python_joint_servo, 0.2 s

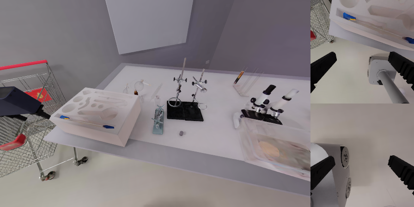R joints -96 78 100 -102 20 48 -9, 253 -423 -329, 19 0 -98, -1 -100 0, 82. L joints -45 34 -20 -109 -90 105 -57, 574 483 308, 21 2 -98, 9 -100 0, 82. Base. Camera 327 0 624, 71 1 -71, 0 -100 -1
right.servo_j([-1.672, 1.367, 1.746, -1.785, 0.348, 0.832, -0.158])
right.gripper.move(0.082)
left.servo_j([-0.790, 0.589, -0.342, -1.901, -1.576, 1.838, -0.997])
left.gripper.move(0.082)
base.move(0.000, 0.000, 0.000)

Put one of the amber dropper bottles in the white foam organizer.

base.move(0.009, -0.001, -0.020)
